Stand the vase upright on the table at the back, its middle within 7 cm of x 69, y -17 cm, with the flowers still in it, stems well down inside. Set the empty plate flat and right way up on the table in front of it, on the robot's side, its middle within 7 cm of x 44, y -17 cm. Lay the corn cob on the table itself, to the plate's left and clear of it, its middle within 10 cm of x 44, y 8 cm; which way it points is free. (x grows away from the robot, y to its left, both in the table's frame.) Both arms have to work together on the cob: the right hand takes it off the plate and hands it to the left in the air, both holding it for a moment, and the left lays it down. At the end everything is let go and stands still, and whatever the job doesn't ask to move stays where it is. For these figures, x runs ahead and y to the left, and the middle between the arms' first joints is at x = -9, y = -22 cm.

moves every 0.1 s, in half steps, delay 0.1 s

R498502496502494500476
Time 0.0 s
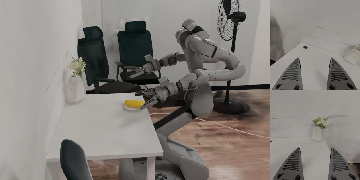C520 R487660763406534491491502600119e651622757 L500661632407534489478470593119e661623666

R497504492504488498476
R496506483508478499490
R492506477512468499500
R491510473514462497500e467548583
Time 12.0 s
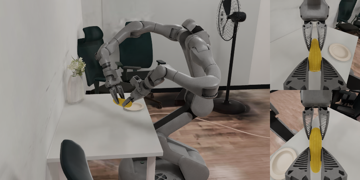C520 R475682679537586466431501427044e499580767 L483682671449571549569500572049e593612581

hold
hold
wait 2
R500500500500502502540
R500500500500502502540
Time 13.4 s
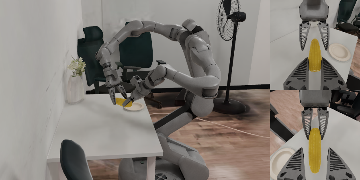C520 R475682679536587466431500428099e499579767 L483682671449571549569500572049e593612581

hold
R498496502 L503500492
R498494504 L510500485
R493482509 L518502462
R491472513 L526506442
R491472509 L531514449
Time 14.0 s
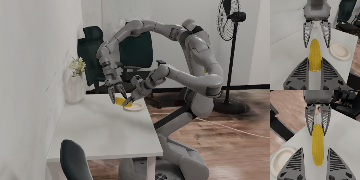C520 R474681680535587466430500428099e499578767 L483680667448570549569501572049e597610581

R497478510500504500500 L523518448
R505482515502510498500 L509512437
R504486521504514500500 L501510428
R503490514502508500500 L505508456
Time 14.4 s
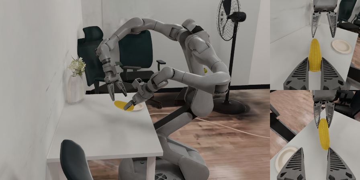C520 R473676684534587466427502431099e500573771 L486681653449571549570501572049e606606581

R510496517504512500500 L494508457
R520504524506520501500 L484506442
R523504531508524501500 L475506427
R514498520504516500500 L485504454
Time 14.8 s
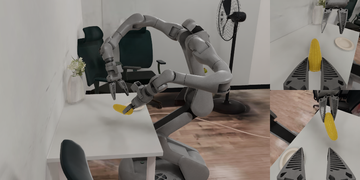C520 R476677688530589465420504440099e502566776 L484682642450571549570500572049e608604581

R514500520504516500500 L480508456
R520504524506520501500 L473512445
R523506531508524499500 L465512432
R514502520506516501500 L472502455e484508498
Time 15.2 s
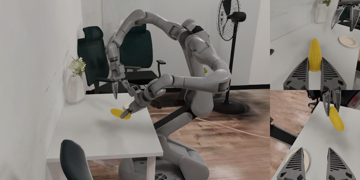C520 R479678693525590465412506452099e505560781 L481686632450571549569499572049e605603580

R516502522506516501500 L472510457e480514500
R521504526506520501500 L465520450
R525506533508524501500 L458522437
R514502520504514500500 L466504458
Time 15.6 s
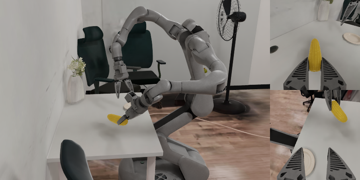C520 R483679698520592466407508465099e508555785 L476691622451571550570498572049e600605580

R516504522506516501500 L469516467e478522502
R521508528508522501500 L473540467e473536505
R527508533508524499500 L465542464
R528508539510530499500 L467532472
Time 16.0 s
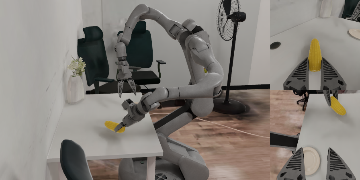C520 R486681702516593467403509477099e510551788 L473698616451572549570499572049e596608580

R533510546512536501500 L474530481
R539512552514536501500 L485514492
R539512552512536499500e519496532 L488496497
R537512550512536499500e517502532 L494494499
